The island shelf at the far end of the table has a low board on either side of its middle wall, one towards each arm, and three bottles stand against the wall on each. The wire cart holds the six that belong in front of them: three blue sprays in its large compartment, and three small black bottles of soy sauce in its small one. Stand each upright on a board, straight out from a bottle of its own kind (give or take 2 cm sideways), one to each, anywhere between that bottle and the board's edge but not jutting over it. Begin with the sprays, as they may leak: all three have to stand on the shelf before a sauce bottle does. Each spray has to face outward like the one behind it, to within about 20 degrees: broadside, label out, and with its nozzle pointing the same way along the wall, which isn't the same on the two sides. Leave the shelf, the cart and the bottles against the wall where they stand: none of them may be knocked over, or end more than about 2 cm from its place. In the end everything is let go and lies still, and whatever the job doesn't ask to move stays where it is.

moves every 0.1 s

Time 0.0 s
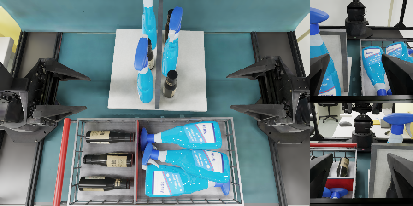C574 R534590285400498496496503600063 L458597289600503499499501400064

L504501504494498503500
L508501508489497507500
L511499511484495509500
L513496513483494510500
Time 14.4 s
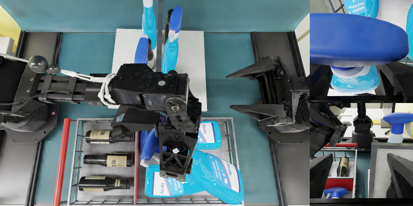C574 R535590285400498496496503600063 L513607251513589456528539588046

L500491501
L500497500
hold
hold
L497493503501503499490
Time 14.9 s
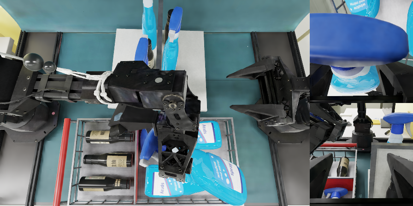C574 R535590285400498496496503600063 L513606251514589456529539588046

L494484506503506497490
L488484514505512495490
L484486521508516493490
L482490525509518493490
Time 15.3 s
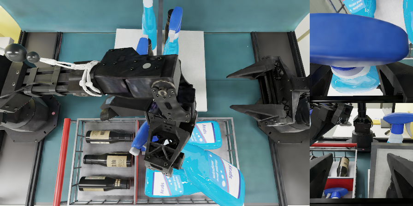C574 R535590285400498496496503600063 L509599256515590459545531584046

L480495527509518495490
L480499527510518495490
L480500527510518495490
R493505498500500493500 L480501527510518495490
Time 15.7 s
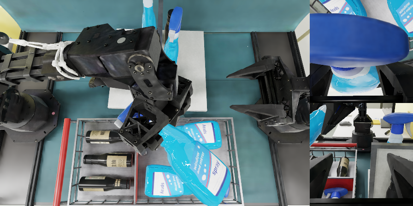C574 R534591285400499496496503600063 L502595264515592465567517572046

R487510497501499487500 L479502526510518496490
R482513495501499482500 L479502526510518496490
R479513493501498480500 L480503527510518496490
R479513491501498478500 L480504527510518496490
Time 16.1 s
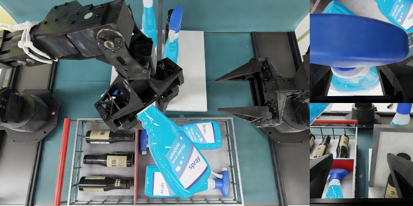C574 R528598284402521496496503600063 L495592273516594471584502555046

R479512491502498478500 L480504528510518496490
R481512491502498479500 L481505528510518496490
R481513491502498479500 L481505527510518496490
R482512491502499479500 L482506527511517496490
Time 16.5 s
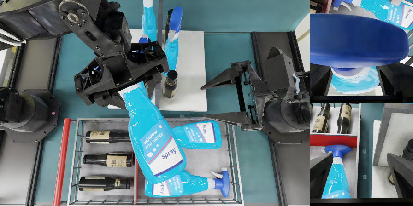C574 R521607282412548495495503600063 L487589282519596478594489533046

R482512491502499479500 L482507527511517496490
R482511489503499479500 L483508528510518497490
R483511489503499479500 L483508528510518497490
R484511487503500479500 L483510529510517497490
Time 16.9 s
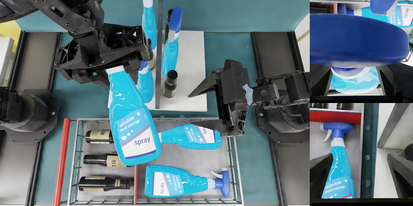C574 R515615279430571496496501600063 L480586291525596484597476507046

R484511488503501480500 L485510530511517497490
R484511486504501480500 L486512530511517497490
R485511485505501480500 L487512531511517497490
R486512484505501480500 L490515533511516498490
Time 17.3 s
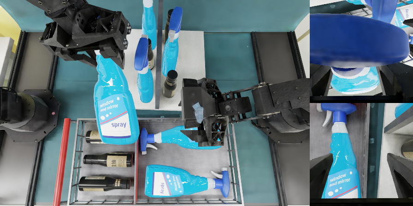C574 R511624275452587501497497600063 L474585301531595490593468481046

R487512484505501481500 L491516534511516498490
R487512484505502481500 L494518535511516498490
R488512483506502481500 L496518536511516497490
R488513483506502481500 L498518535511516497490
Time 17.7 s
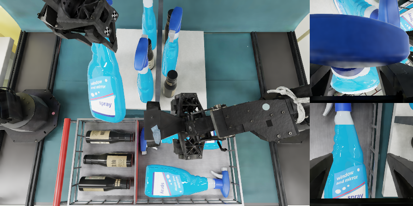C574 R508634270476597508498491600063 L470585312538592496583464457046

R489513483506502481500 L500519536510516497490
R490516483506503481500 L502520536510516497490
R491520484506503481500 L503520537511516497490
R495525490505502487500 L503521534509514498490
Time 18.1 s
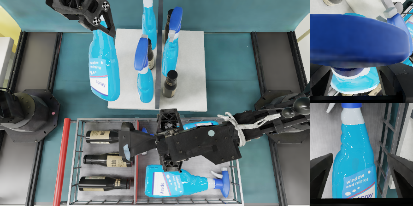C574 R506646266503599516498484599063 L470587324546589500567465435046

R498527496503501492500 L503521531508512498490
R499523500502500496500 L504520526506510499490
R498509500 L504520529507512498490
R499496500 L505521533509514497490
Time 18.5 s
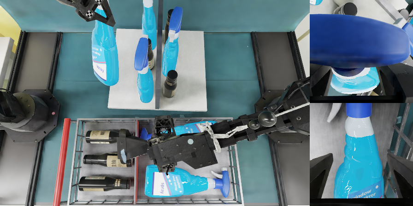C574 R506656265510598518497482598063 L470587333553585503552470420046

R500490499 L505524536510515497490
R500489500 L505526538510515497490
R500489500 L506530537509515497490
R501490500 L507531538508515497490
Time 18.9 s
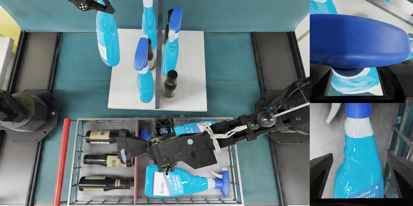C574 R506656266510598518497482598063 L470589345562579505532481407046

R500490500 L507532537508514496490
R500491500 L506533536508514496490
R501495500 L506535534509514496490
R500497500 L506537534508515495490
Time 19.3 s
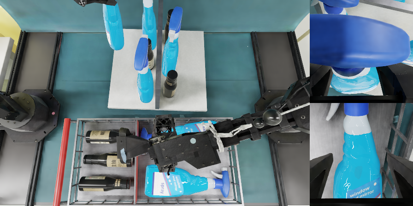C574 R506654266508598518498482598063 L471592354568573505513494401046

L507542532507514495490
L506545529506512496490
L505539520502508498490
L505538512499504500490
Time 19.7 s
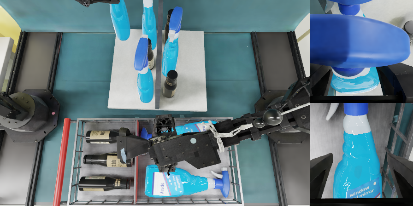C574 R506653266508598518498482598063 L472600364575566503497508400046

L505538507497502501490
L506538504497502501490
L505536504496502501490
L504531503496501502490
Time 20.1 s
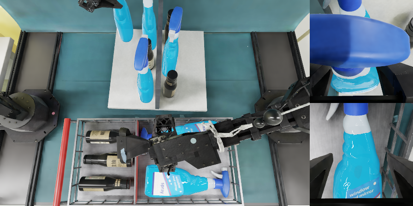C574 R506653266508598518498482598063 L473605365576565502494510401045

L503530503496500502490
L502530502495500502490
L503530502495500503490
L502531501495500503490
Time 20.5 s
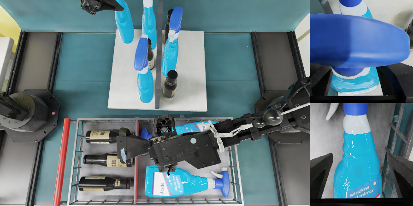C574 R506653266508598518498482598063 L473608366576565502495510401045

L503530501495500503490
L502528500495501503490
L502524500496501503490
L502523499495501502490
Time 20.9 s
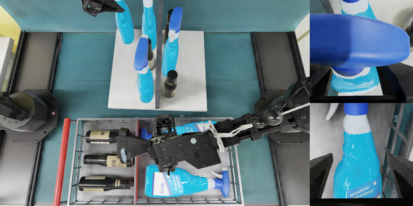C574 R506653266508598518498482598063 L473610366576565502495510401045

L502522500496501502490
L502523500496500503490
L502523500495500503490
L501517499496500502490
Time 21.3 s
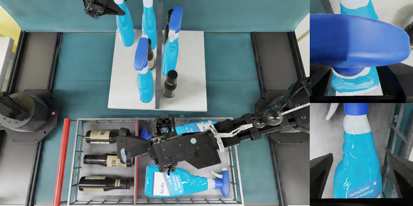C574 R506653266508598518498482598063 L473614366575566501495507400045

L501509499
L501504498
L501502499
hold
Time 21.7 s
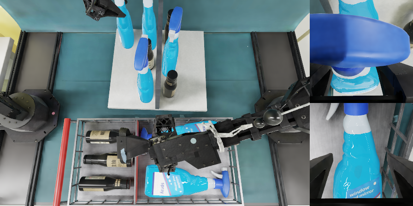C574 R506653266508598518498482598063 L474615366575566500495506400045

hold
hold
hold
R497502500498501496495 L500499499500501500519
R495504500497501492495 L500500499500501500519
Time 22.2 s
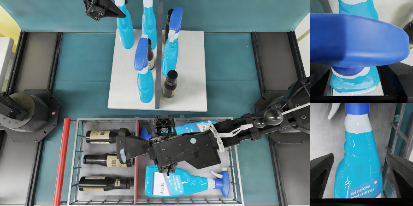C574 R506653265510598517497483599061 L474615366575566500495505400054

R496517505497502490500 L500499500501500500516
R498527509498502492500
R499529510499502494500
R499526508499501495500
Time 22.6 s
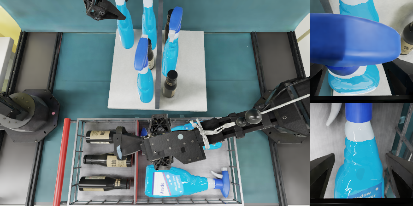C574 R506657266517598514498486599059 L474615366575566500495506400063

R502524506500501495500
R502521506500501497500
R503520506
R504520506
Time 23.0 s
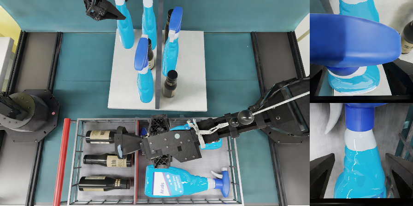C574 R506662266518597514498487599059 L474615366575566500495506400063

R504519507
R504519506501501497500
R504519507501501497500
R504516506501501497500
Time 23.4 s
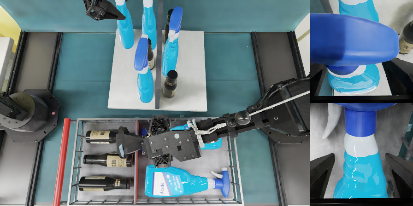C574 R506665266518597514497487599059 L474615366575566500495506400063

R504513505500501497500
R503511505501501497500
R503510506501501497500
R503510505501501497500
R503509505
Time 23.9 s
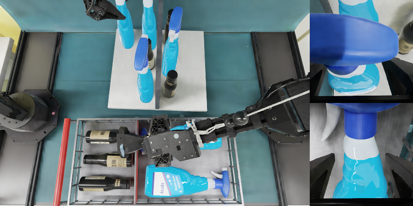C574 R507667267519597514497487599059 L474615366575566500495506400063

R502508505
R501505503
hold
hold
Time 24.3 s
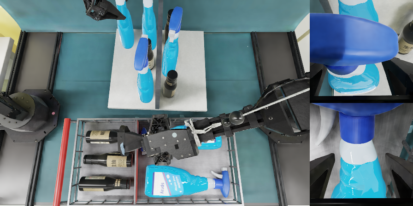C574 R507668268521597514498486599059 L474615366575566500495506400063

hold
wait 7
R500500500499500500460
R500500500500500500460
R500500500500500500460
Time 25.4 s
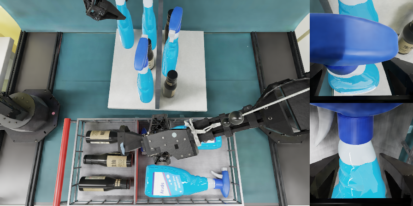C574 R507668268521597514498486599045 L474615366575566500495506400063

R500500500500500500460
R500500500499500500460
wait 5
R500487499 L492494500
R500475497 L484488500
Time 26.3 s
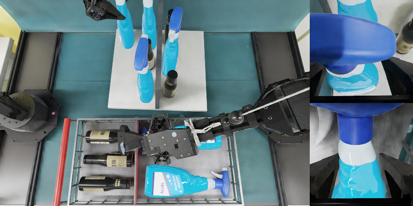C574 R507668268521597514498486599044 L474615366575566500495506400063

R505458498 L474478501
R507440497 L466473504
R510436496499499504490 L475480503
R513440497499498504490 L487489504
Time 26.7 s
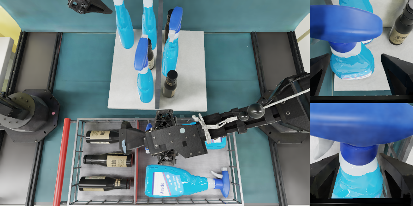C574 R512654269524596514499486599044 L465608365575566499494506400063

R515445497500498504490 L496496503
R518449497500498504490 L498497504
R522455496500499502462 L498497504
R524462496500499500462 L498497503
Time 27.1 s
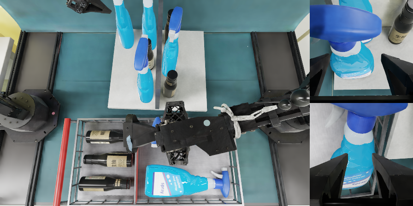C574 R516640270521597514499486599027 L464607365575566499494506400063

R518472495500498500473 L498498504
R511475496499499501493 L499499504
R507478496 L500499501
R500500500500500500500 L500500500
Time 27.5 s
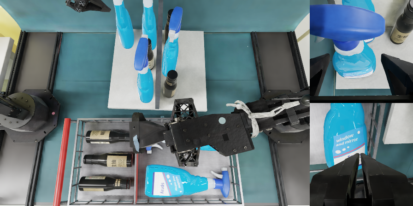C574 R521633269523596514499486599000 L464607366575566500495506400063

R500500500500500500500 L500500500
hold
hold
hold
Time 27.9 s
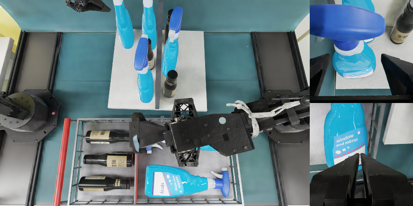C574 R521633269523596514499486599000 L464607366575566500495506400063

hold
R490506495499500503540
R479512490499501507540
R474521489498501508540
R475523489498501508523
